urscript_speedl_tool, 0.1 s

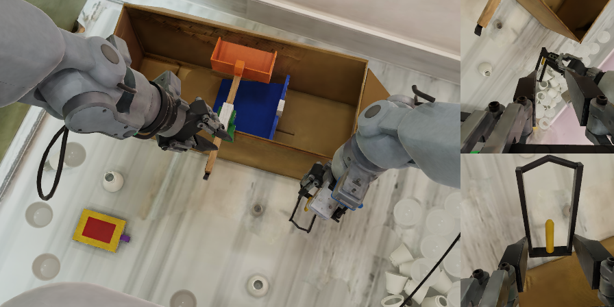R 154 1021 224, -27 95 -12, -83 -17 53, 43. L -15 811 275, 53 85 2, 78 -49 38, 27. Camera 1211, 0 95 30, 100 0 0

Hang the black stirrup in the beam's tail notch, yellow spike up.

speedl(in_tool([0.102, 0.166, -0.119, -0.14, 0.54, 0.94]), a=5) # right
rq_move(180) # right
speedl(in_tool([-0.012, -0.010, 0.005, 0.08, -0.03, 0.05]), a=5) # left
rq_move(185) # left
